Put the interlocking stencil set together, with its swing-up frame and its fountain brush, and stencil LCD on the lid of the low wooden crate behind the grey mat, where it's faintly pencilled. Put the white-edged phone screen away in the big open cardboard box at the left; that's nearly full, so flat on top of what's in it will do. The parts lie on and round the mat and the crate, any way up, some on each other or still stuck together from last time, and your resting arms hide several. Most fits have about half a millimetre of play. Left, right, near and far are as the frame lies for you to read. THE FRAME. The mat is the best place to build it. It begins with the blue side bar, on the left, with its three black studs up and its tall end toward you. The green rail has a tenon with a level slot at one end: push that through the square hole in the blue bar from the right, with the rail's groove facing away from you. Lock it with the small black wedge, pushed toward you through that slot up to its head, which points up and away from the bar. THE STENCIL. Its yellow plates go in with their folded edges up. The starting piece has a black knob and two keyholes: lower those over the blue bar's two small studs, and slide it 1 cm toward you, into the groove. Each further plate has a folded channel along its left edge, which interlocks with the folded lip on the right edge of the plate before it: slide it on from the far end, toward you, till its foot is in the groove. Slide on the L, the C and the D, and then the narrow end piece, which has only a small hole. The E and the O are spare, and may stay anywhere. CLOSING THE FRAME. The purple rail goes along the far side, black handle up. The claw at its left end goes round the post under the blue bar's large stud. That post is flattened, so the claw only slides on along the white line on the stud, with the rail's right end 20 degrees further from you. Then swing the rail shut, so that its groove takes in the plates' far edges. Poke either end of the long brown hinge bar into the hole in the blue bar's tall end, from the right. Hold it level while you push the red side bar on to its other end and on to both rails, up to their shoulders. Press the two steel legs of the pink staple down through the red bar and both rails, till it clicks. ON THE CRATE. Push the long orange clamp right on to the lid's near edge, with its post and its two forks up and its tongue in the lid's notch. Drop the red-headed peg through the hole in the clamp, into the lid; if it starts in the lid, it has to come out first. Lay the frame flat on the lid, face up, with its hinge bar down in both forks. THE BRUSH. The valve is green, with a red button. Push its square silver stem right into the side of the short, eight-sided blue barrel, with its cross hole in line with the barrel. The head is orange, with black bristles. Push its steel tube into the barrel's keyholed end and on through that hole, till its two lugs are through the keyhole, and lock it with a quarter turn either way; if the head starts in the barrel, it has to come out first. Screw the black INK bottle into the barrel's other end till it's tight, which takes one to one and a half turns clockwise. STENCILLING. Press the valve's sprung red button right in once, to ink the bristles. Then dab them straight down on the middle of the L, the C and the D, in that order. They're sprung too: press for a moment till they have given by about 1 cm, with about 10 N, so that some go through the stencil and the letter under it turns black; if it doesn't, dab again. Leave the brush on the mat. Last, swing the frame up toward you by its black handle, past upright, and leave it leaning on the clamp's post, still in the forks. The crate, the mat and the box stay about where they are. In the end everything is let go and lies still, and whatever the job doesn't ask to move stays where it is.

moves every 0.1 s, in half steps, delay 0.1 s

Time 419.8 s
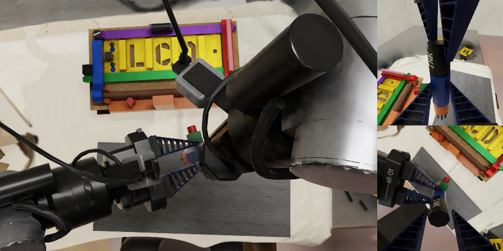C584 R509627253472596493561523575047e584564235 L507639251591530529531500405032e392610190

R498500496502490500500
hold
hold
hold
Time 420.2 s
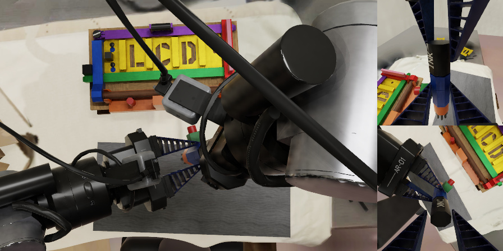C584 R508627252472596493550520584047e583564235 L507639251591530529531500405032e392610190

hold
R502502500500500500460
R500500500500500500460
R500500500500500500468
